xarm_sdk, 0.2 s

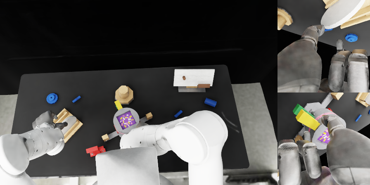R 347 -28 159, 0 32 -95, -39 87 29, 40, tips -58 -67 200, -54 -115 198, -30 -76 98, -10 -80 91, 9 -86 81. L 447 311 165, 19 -19 -96, 60 80 -4, 40, tips -48 72 195, -47 120 195, -25 80 97, -5 82 92, 13 87 82. Camera 69 -34 1240, 41 -3 -91, -10 -99 -2
right.set_servo_cartesian([347.4, -27.8, 159.2, 162.7, 7.2, -157.9])
right.set_gripper_position(354)
right.move_thumb(-57.9, -66.8, 199.6)
right.move_index(-53.7, -115.4, 198.5)
right.move_middle(-30.0, -75.8, 98.0)
right.move_ring(-9.8, -79.9, 91.5)
right.move_little(9.1, -86.0, 81.1)
left.set_servo_cartesian([447.2, 310.5, 165.0, -177.7, 15.3, 143.4])
left.set_gripper_position(340)
left.move_thumb(-48.2, 71.8, 194.6)
left.move_index(-47.3, 120.2, 194.9)
left.move_middle(-24.8, 79.9, 96.5)
left.move_ring(-5.0, 82.0, 91.7)
left.move_little(13.4, 87.2, 81.7)

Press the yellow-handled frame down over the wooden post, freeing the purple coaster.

right.set_servo_cartesian([347.1, -28.1, 158.9, 162.7, 7.1, -158.0])
right.set_gripper_position(378)
right.move_thumb(-57.6, -67.6, 199.4)
right.move_index(-53.6, -115.2, 198.4)
left.set_servo_cartesian([447.2, 310.4, 165.0, -177.6, 15.3, 143.4])
left.set_gripper_position(357)
left.move_thumb(-48.0, 72.2, 194.4)
left.move_index(-47.1, 119.6, 194.8)
